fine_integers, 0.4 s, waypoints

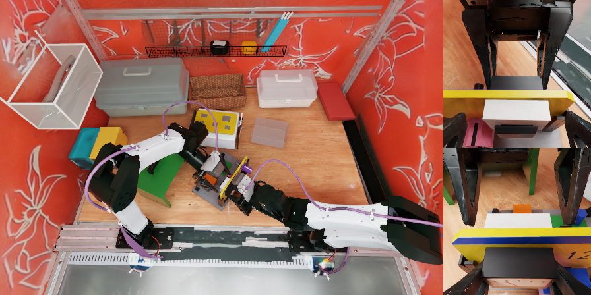R 148 -5 103, 49 76 -44, 84 -54 0, 46. L 172 32 124, -46 -72 -51, -85 53 2, 75. Camera -117 12 845, 51 3 -86, 2 -100 -2
14821,-511,10287,-20215,-11015,-12695,4554,17241,3174,12383,10606,-18889,5784,7497

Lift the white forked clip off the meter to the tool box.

14732,-635,10095,-20211,-11157,-12624,21,16580,3254,11429,10432,-19451,5599,7578
